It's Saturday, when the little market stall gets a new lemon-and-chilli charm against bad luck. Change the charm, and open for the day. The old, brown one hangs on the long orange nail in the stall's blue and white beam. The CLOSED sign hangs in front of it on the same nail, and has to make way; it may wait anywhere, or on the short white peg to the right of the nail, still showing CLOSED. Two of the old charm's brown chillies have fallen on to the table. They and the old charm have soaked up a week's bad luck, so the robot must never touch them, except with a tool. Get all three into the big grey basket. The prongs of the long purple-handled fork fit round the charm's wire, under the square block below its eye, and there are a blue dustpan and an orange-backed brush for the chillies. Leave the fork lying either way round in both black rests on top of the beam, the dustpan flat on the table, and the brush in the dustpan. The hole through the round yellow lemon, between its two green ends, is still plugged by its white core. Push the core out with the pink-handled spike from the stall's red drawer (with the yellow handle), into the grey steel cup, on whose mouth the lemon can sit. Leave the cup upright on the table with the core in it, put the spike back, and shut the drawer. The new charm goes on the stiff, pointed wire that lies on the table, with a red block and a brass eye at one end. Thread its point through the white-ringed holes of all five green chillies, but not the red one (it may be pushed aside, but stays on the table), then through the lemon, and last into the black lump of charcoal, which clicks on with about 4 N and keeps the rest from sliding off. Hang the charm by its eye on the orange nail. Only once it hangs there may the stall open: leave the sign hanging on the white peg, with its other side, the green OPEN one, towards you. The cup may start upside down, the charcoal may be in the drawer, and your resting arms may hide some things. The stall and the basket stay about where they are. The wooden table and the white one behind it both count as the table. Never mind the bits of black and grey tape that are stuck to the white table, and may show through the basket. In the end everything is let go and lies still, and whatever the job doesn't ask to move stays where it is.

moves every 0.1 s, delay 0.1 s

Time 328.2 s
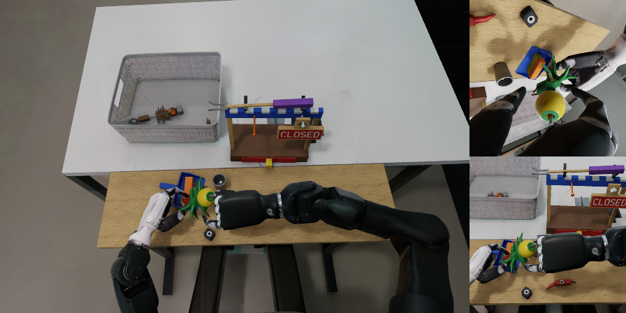C563 R479671299441573533422459452054e582653281 L458690313579549536479466592015e443704221

R501534485513491495500e501497501
R501525488506494496500e501490504
R497524492508493496500
R491525499515491496500
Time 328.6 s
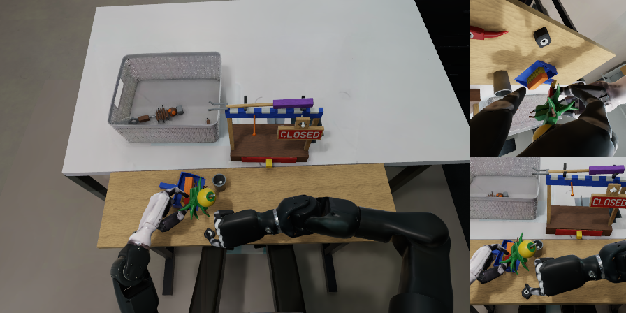C563 R479683294442571539426473438054e581653281 L458690313579549536479466592015e443704221

R492521496508494497500e489493509
R488519496506494498500e485490512
R488520501510493496500
R488519503510493496500
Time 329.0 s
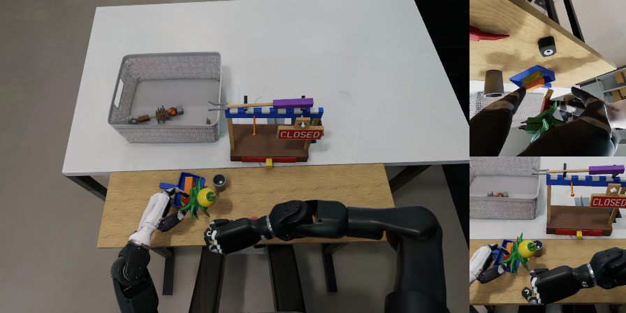C563 R476692294441568544431486429054e577651284 L458690313579549536479466592015e443704221

R488516500506494498500
R491513502504497499500e485492509
R493511502503498499500e487490509
R495508502503497498500
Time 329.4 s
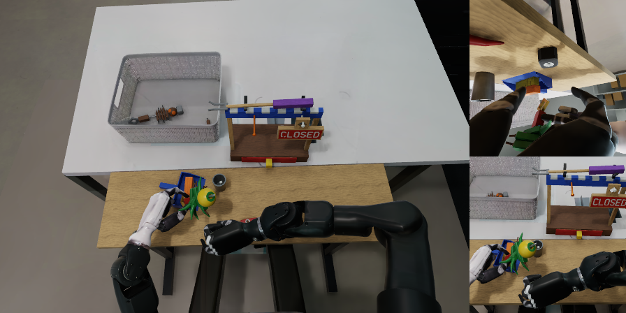C563 R473698295440566546435494424054e572651286 L458690313579549536479466592015e443704221

R495506503503498499500
R496506502502498499500
R496507501502498499500
R496507501502498500500
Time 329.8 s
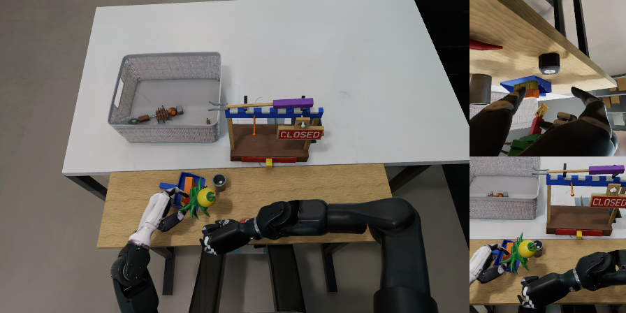C563 R471701296441565547437498423054e569650288 L458690313579549536479466592015e443704221

R497505501e493496504
R498503500e495495503
hold
hold
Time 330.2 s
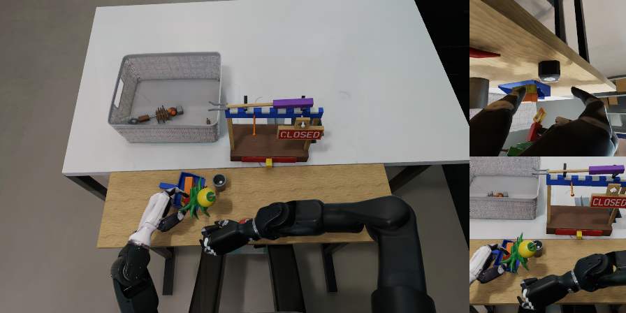C563 R471703296440565547438499422054e567650288 L458690313579549536479466592015e443704221

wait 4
R500506500501499499500
R500511500
R499512500
R499508499
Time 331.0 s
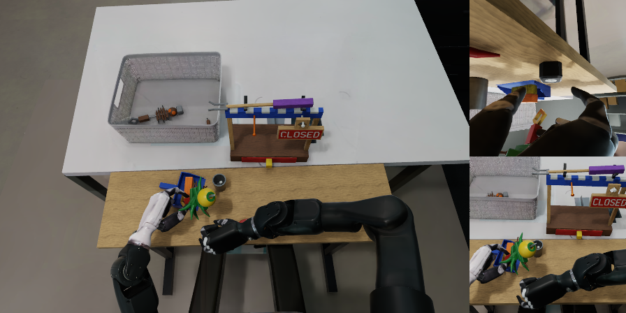C563 R470704297440564547438500421054e566650289 L458690313579549536479466592015e443704221

R500508498
R501509498
R501511498
R501511498
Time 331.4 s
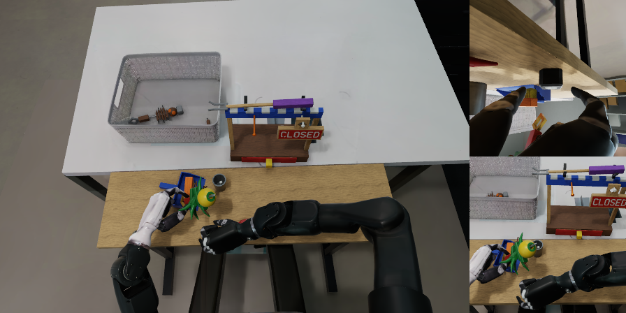C563 R470707297440564548438501421054e565651288 L458690313579549536479466592015e443704221

R501510498
R501507498
R501505498499500500460
R500503498500500500460
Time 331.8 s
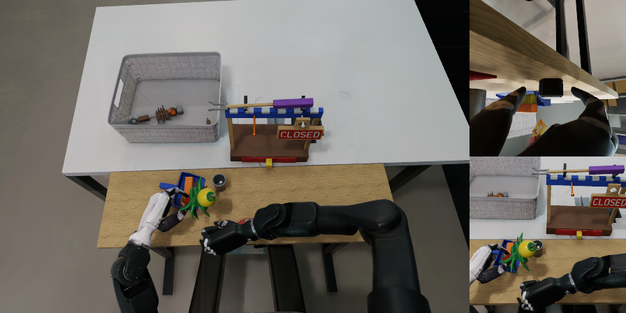C563 R470709297440564547438500421040e564653288 L458690313579549536479466592015e443704221

R500502498500500500476
R501502498500500500479
R501502498500500500479
R501502499500500500479
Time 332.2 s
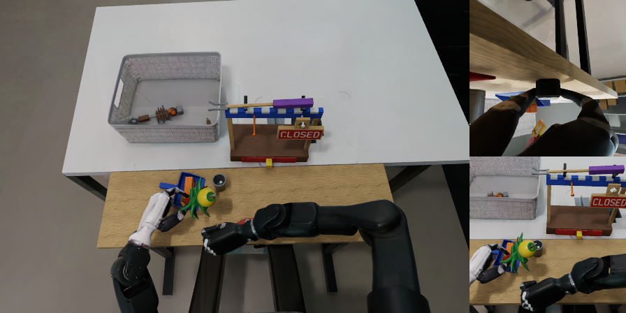C563 R470709297439564547439500421025e564653288 L458690313579549536479466592015e443704221

R501502499
R501502499
hold
hold
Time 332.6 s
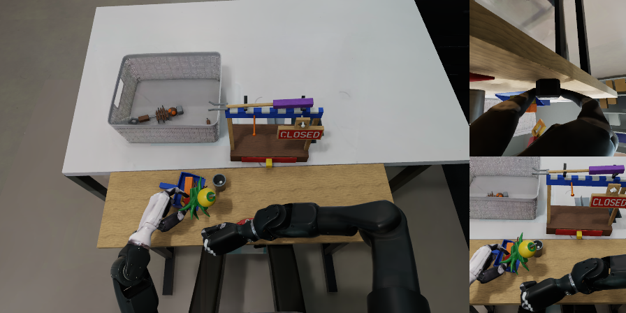C563 R470709297439564547438500421025e565653287 L458690313579549536479466592015e443704221

R502480498500501501490
R504460497500502502490
R510450496501505508490
R515450498503509513490
R520455497501511514490
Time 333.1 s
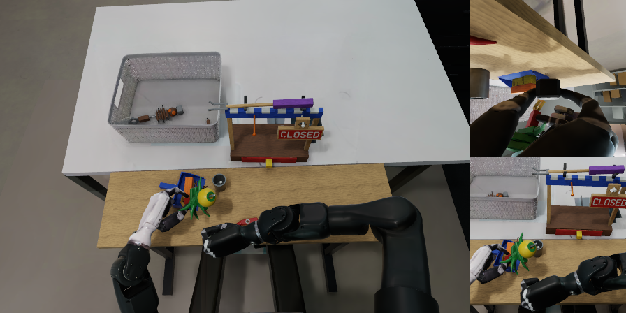C563 R471696294438559551435496424025e571649287 L458690313579549536479466592015e443704221

R521459496499511514490
R519458501500512514490
R518458504500512514490
R515458508500511514490e523510482
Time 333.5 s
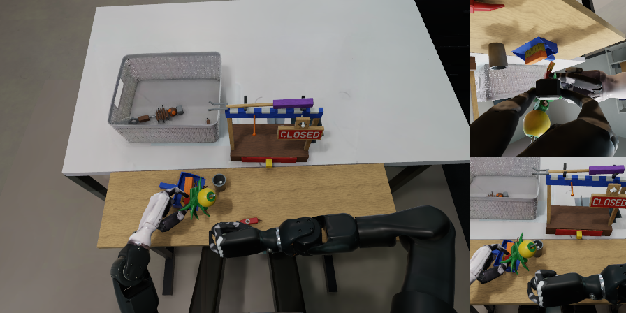C563 R478680293437548561425483436025e583649282 L458690313579549536479466592015e443704221

R514458511501511514490e519513482
R512460514500512515490
R511461515500511514490
R508461519501511514490
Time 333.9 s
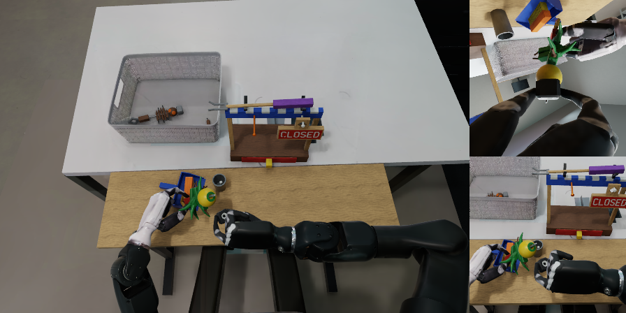C563 R483664298439535571421468448025e590653276 L458690313579549536479466592015e443704221

R506461522501511515490e496521490
R500479516500507510490e492527490
R495498507499503505490
R493506503
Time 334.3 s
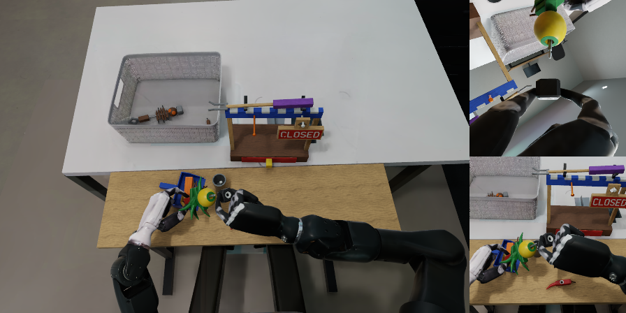C563 R485652305444525579421456457025e590658273 L458690313579549536479466592015e443704221

R494503504500501502490
R494502504e491516494
R494503503e490518493
R496501502
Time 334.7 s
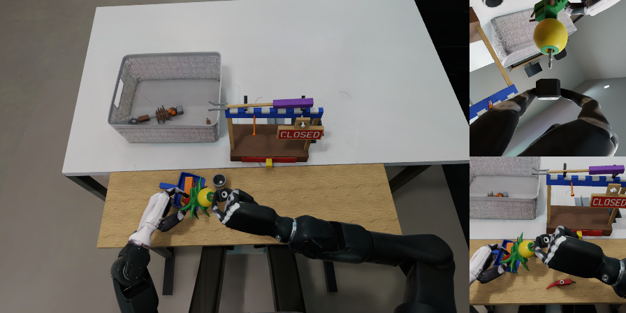C563 R483655306444524580421456458025e587663272 L458690313579549536479466592015e443704221

R498499501
R499497501
R499497501
R499497501
R500498500
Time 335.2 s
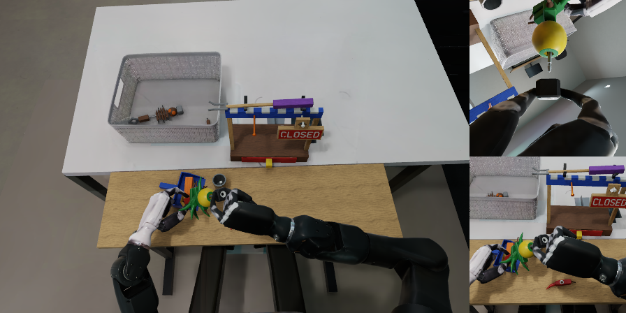C563 R482655307444524579421455459025e585665271 L458690313579549536479466592015e443704221

hold
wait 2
R498502501501502501490
R496504502502502502490
R494507501
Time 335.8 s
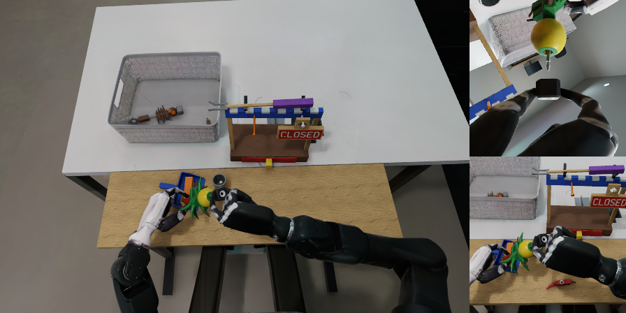C563 R482655307445522580421455458025e585666271 L458690313579549536479466592015e443704221

R495507501
R496506500e493512494
R496506500e493512493
R496507501
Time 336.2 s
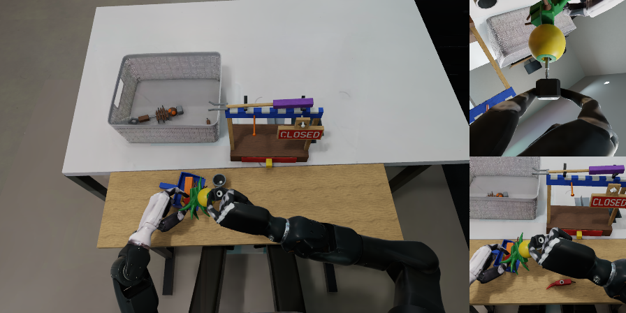C563 R480657308445521581421455458025e582669270 L458690313579549536479466592015e443704221

R496508501
R496506501
R498504500
R499502500
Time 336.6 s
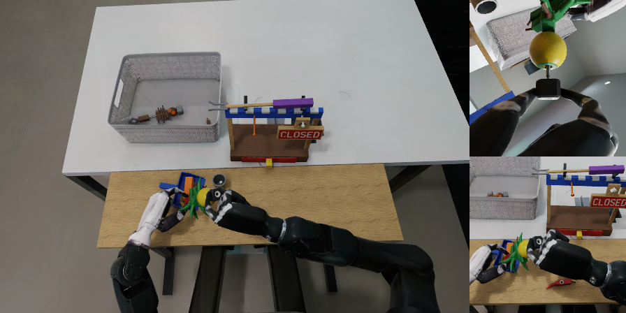C563 R479659308445521581421454459025e581671269 L457690313579549536479467592015e443704221

hold
hold
R498504501
R496506501
R496507501
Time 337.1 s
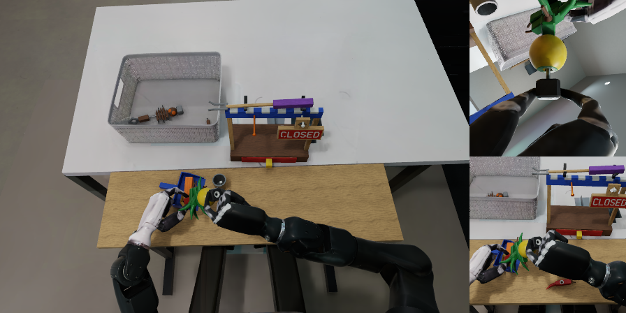C563 R478660308445521581421455459025e580672269 L457690313579549536479467592015e443704221

R495508501
R495508501
R495510501e493509495
R497509500e495508495 L503499499
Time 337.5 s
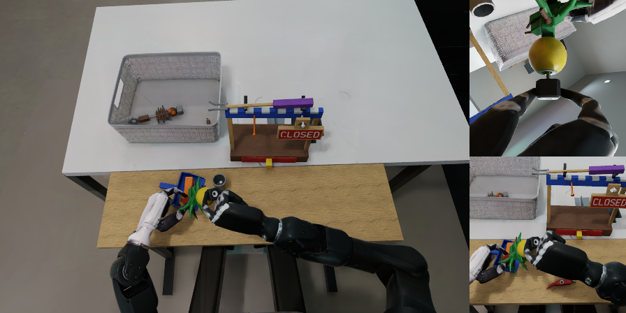C563 R477661309445520581422454458025e579673268 L457690314579550537478467592015e443704221

R498508500 L503498499
R498508500 L503498500
R499507500 L503498500
R499507499 L503497500
R499507499 L503497500
R499507500 L503498500
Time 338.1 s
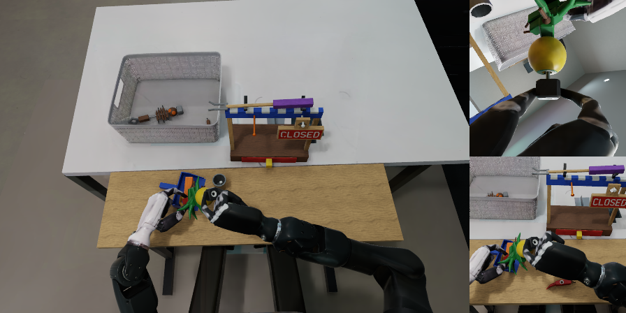C563 R477661309445519581422453458025e578675267 L457691314579550537478467592015e443704220

R499507500 L502498500
R499507499 L502498500
R499507499 L502498500
R499507500 L502498500
R499507500 L502498500
R499507500 L502498500
R499507500 L501498500
R499508500 L501498500
R499508500 L501498500
R499508500 L501498500
R500508500
R500509499497500494490
R501511499496500490490
R502506499498500493490 L496503501
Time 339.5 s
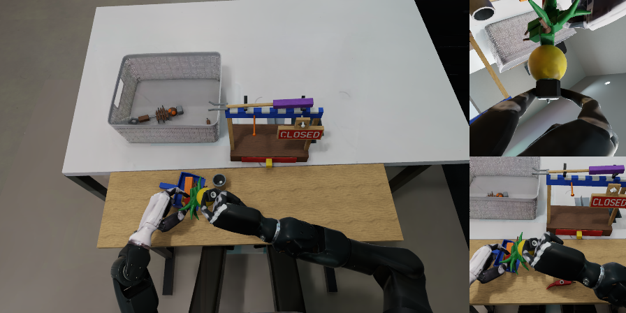C563 R476661309446522581421455459025e578674268 L458689313579549536479466592015e443704221

R501505499499500496490 L497503501
R500506499 L497503501
R500506499 L496503501
R500506499 L497502500
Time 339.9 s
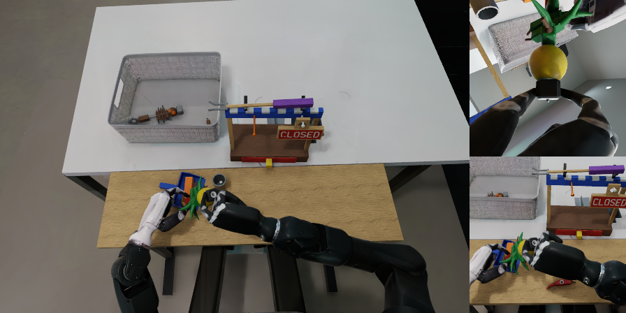C563 R476661309446524581419457459025e578673269 L458689313579549536479466592015e444704221

R500506499 L497502500
R500505499 L497502500
R500504499 L498501500
R500504499 L498501501
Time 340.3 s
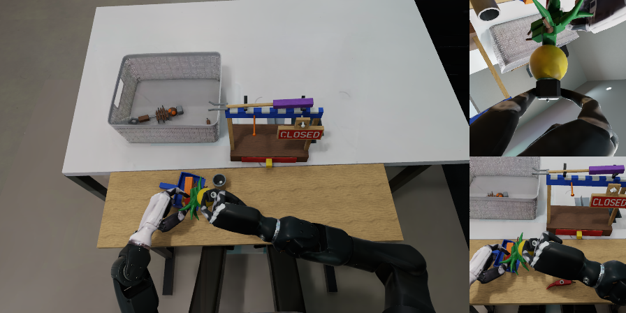C563 R476662309447525581419458459025e578673269 L458690313579549536479467592015e444704221

R500503499 L498500501
R500502499
R500502499
hold
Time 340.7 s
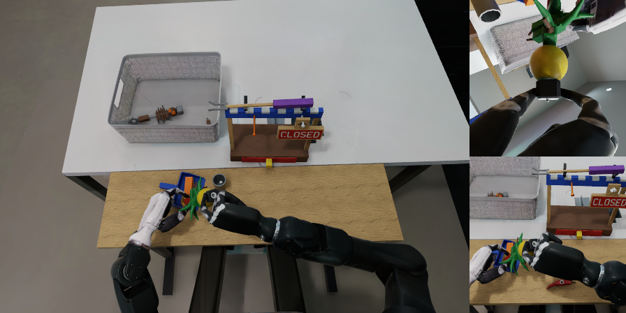C563 R476662308447525581419458459025e578672269 L458690313579550536479467592015e444704221

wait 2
R502497499
R505493498
R504493499
R502493500
R501494501
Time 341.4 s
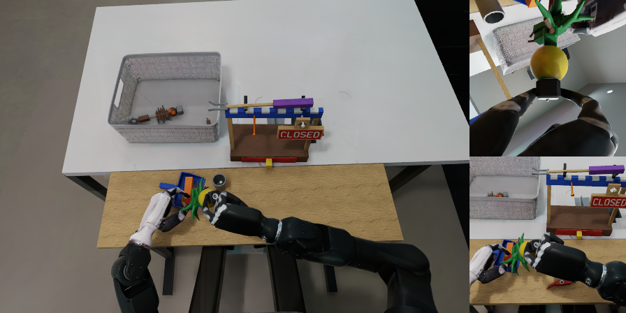C563 R478662308447527580418459460025e579672269 L458690313579549535480466592015e443704221

R501494500
R501494500
R501494501
R501495501
R500496501
R500496501
R500496501
R500497501
R500497501 L499502500
R500498501
L499502499
R500499501500500500524 L500502499
R500499500500500500524
R500499500500500500515
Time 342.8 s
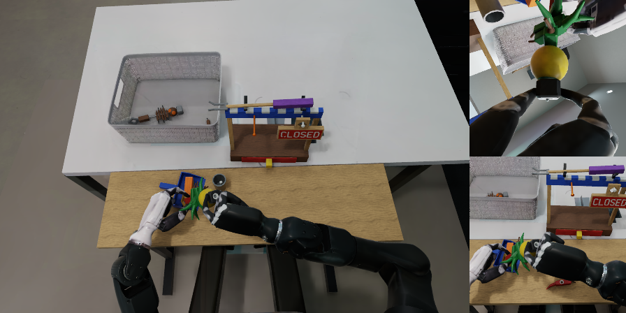C563 R478662308447527580418459460031e580672269 L458689314579549536479466592015e443704221

R500500500500500500505 L503502499
L503502499
L502501499
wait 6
R509494490499500501500
R518488479498500501500
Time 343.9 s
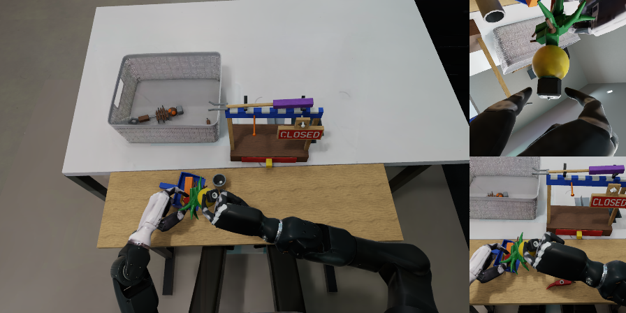C563 R478661307447527580418458460039e580671269 L458689314579549536479466592015e443704221

R518489480
R516496490491499502505
R515499497484499504505
R516498502483499505506 L505497502505501506490
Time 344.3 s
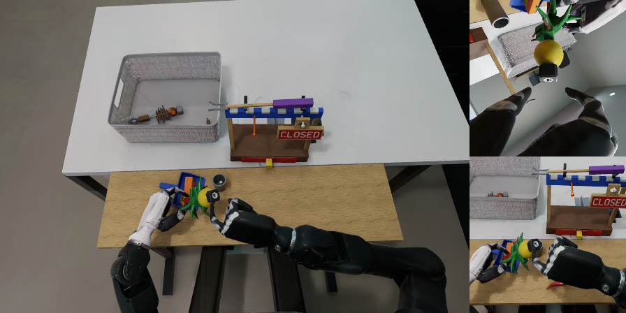C563 R484658301444534576420452463040e586670267 L458689314579549536479466592015e443704221

R515498501483499505505 L510494504510501512490
R516497502483499505506 L512491505513502515490
R516497501483499506505 L512491505513502515490
R516497502484500506505e513496492 L512491505512502515490
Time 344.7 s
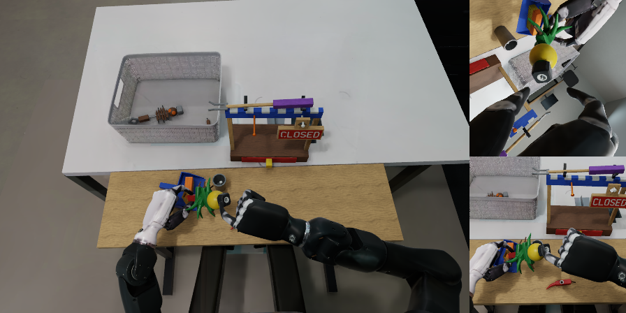C563 R489658301439549563425438476044e592667265 L461688315571557541488452587015e444704221

R516499502483499505505 L512490506512501515490
R516500502482499505506 L513489506513502515490
R516500503483499505505 L514488506514502514490
R516500502483499505505 L513489506513502515490e485499504
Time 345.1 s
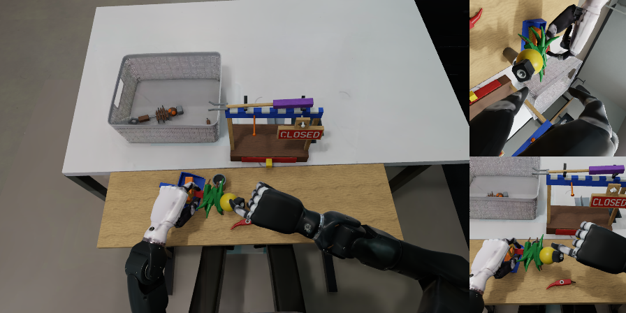C563 R494657300433558547432427492047e597664263 L466685317558564550502437578015e443704222

R516500502483499505505 L513490506512502515490e480499506
R517500503483499505506 L511491506513502516490
R517500503482499505505 L510490506513502515490
R517501503483499505505 L513490506513503515490
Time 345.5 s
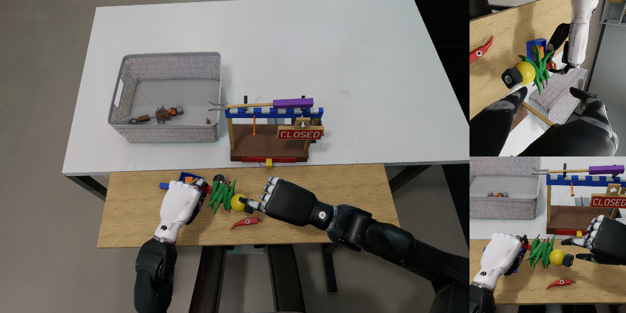C563 R500656300427562528438422510051e601661261 L470682319544566560518427566015e438703223

R517500502483499505505 L512489506513502515490e480496512
R518501502483499505506 L513489506513502515490e477495514
R518501503483499505505 L510490506513502517490
R518502503482499505505 L510490507512502516490
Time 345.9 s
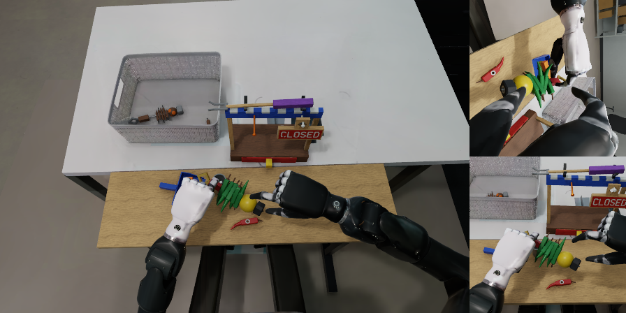C563 R506656300421561509443422528054e605658258 L476679321531564571536423553015e433702227

R517501503483499505505 L512490507513503515490
R518502503483498506506 L513489506513503515490e485493517
R518503503482498506505 L513490506513502515490e483492519
R519504503482498505505 L511489507513502516490
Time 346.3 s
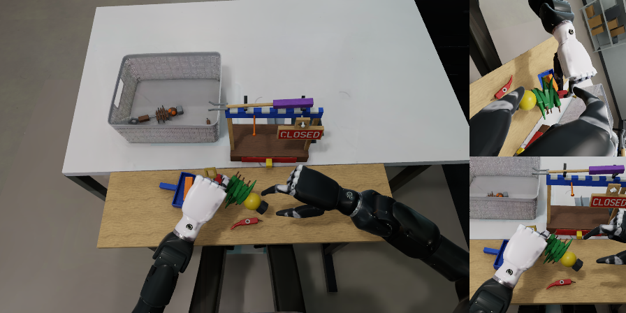C563 R512655300415552491450427546058e608655256 L480677323520557580554426539015e430700232

R518505502483498505505 L511489508513502516490
R519505502483498505506 L512488507513502516490
R519506502482497506505 L513489506513503515490
R519505503482497508505e476551481 L513489506513503515490e489489521
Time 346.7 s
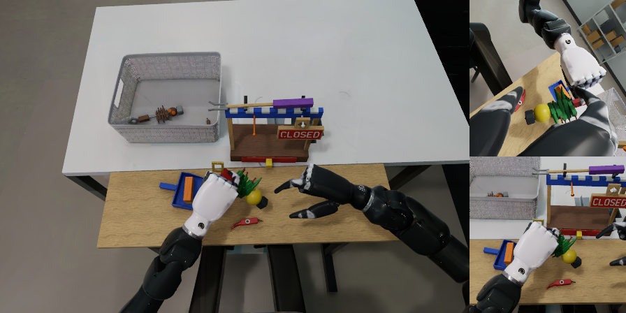C563 R519655300413543474451437560062e609656253 L484673326509546589571435527015e426698238

R516505501482498511500 L512490507512502516490e488487523
R516506502482498510500 L511488508513502516490
R518507502482496508500e491516492 L510488509513502516490
R519506503482497509500 L511489508513502516490
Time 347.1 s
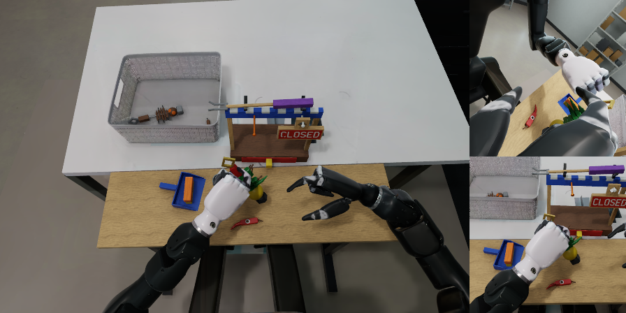C563 R526656300411524460454448572064e604669248 L489671328503532595585449515015e423694245

R518506503482497509500 L512489507513502516490
R519508502482496508500 L513489506513502516490
R519508503483496507500e489514495 L513489507513502516490e492482524
R519508503483496507500e486517495 L513489507513503516490e491479526
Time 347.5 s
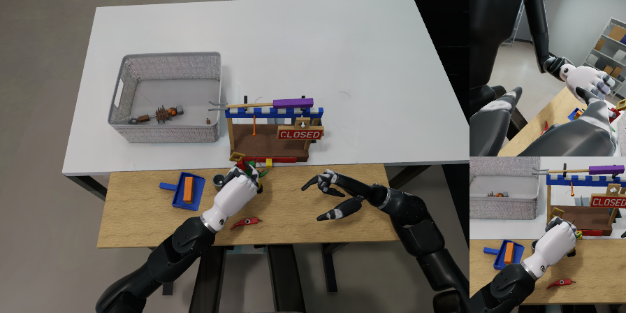C563 R534657301413502451454461580064e602671247 L494668330500516599594468506015e422690252

R519505503482496511500 L510487508513502516490
R519507502482496509500 L509486511513501516490
R519508502482496508500 L511488512513501516490
R517507501485496507500e496505498 L508492517509501510490e497477525
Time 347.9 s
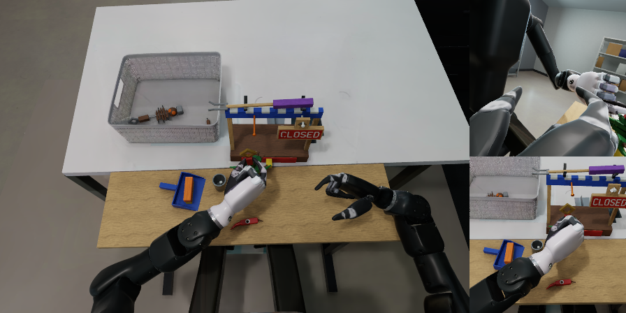C563 R542658301418478447453475584064e599675246 L498665333500499600599489500015e420683261

R514507502488497505500e496504498 L504494520505501505490e497478522
R510504502491498505500 L500493520503500503490
R508503501493498504500 L499493517
R505502501495499503500 L501495509
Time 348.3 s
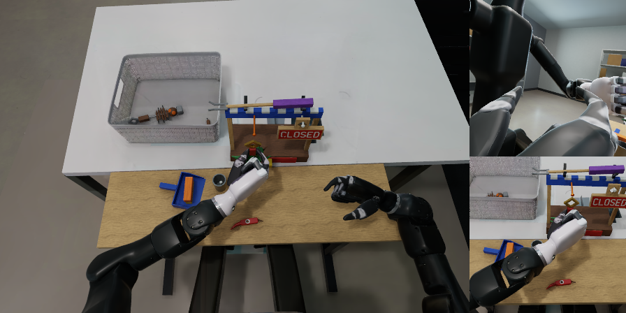C563 R547660302422465448450484585064e599676245 L500664339501494600600497498015e420677267

R505503501495499502500 L500496505
R506503500494498503500 L500496502
R507504501493498503500 L500496501e497493505
R507504501493498503500 L500496501e497493505
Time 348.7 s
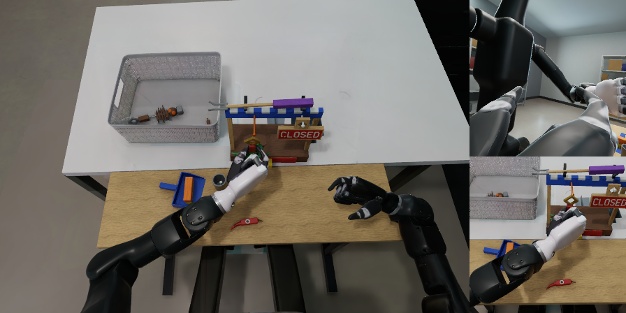C563 R550660302425458449449488585064e599676245 L500664340502494600600497498015e420676268

R507504501493498503500 L499496502
R506503500495498503500e505495501 L498498502
R503502500497499502500e505495501
R500503500
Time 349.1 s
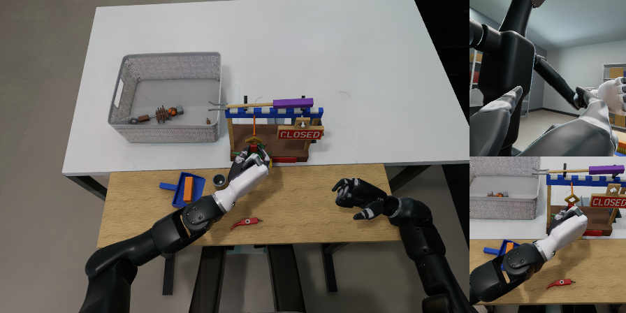C563 R552662302429450451447493584064e599676245 L500663341502493600600497497015e420675269

hold
hold
hold
hold
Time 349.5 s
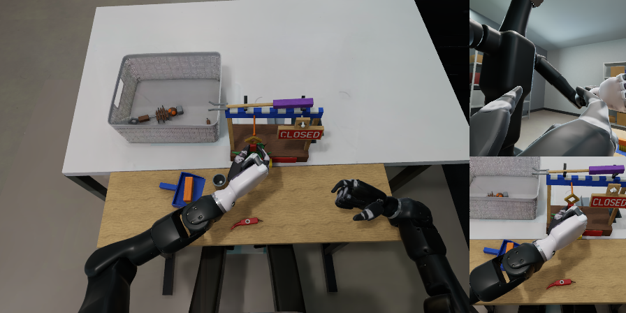C563 R552662302429450451446493584064e600675245 L500663341502493600600497498015e419674269

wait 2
L503500506501500501490
L505500511
L505499514
L505498514
L502499513
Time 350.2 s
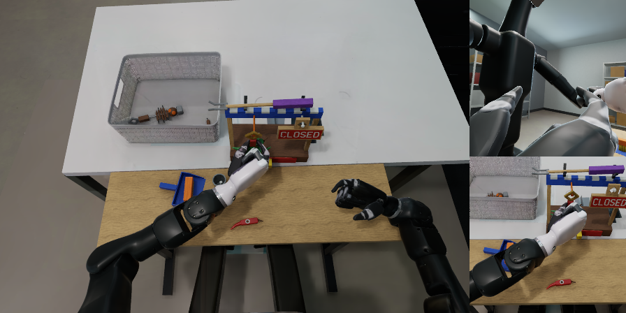C563 R552662302429450451446493584064e600675245 L500663345501492600600498499015e421673271

L503500511
L504501508
L504500504
L504503501
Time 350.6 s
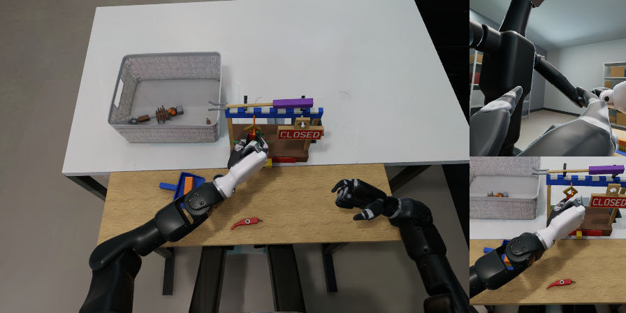C563 R552662302429450451446493584064e600675245 L500664350501492600600499499015e422672272

L503505500
L504507500
L503509499
L503507498
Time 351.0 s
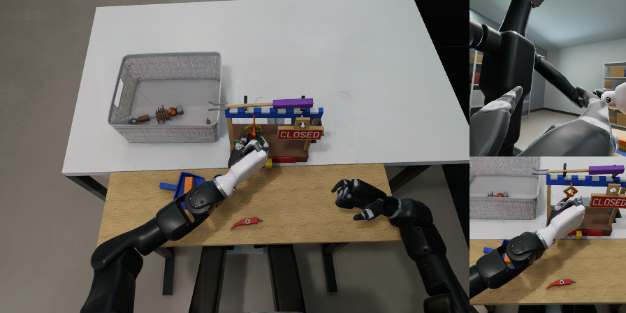C563 R552662302429450451446493584064e600675245 L500664351501491600600497499015e423672273

L502506498
L502505499
L502505498
L502505498
L502505498e499498501
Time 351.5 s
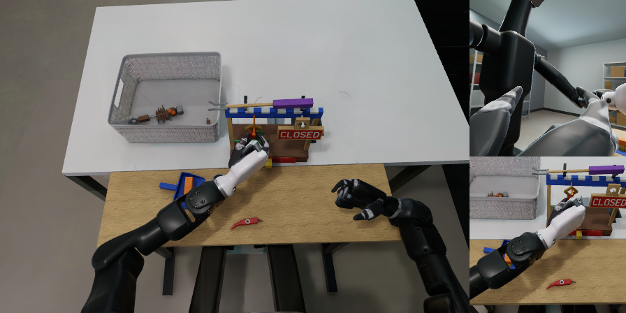C563 R552662302429450451446493584064e600675245 L501665351501491600600497499015e424672273

L501504499
L501503500
L501503500
L500502500
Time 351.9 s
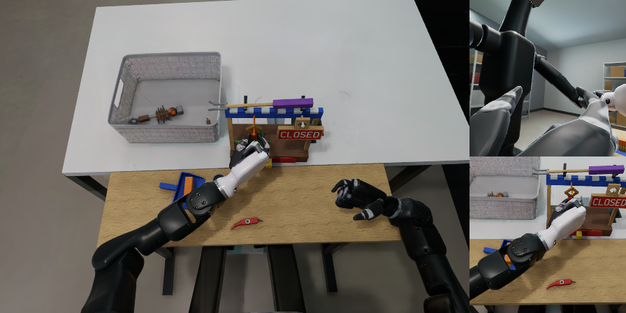C563 R552662302429450451446493584064e600675245 L501665350501491600600497498015e424672273

L500502500
hold
hold
hold
